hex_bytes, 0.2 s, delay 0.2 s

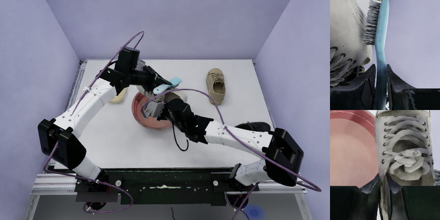R -3 657 420, -56 36 75, 35 -71 60, 7. L 12 564 447, 78 53 34, 38 -83 42, 16. Camera 849, 0 86 50, 100 0 0

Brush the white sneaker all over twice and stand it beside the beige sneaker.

83F7C482F91987792FFFF9558B57027279B7845FFF
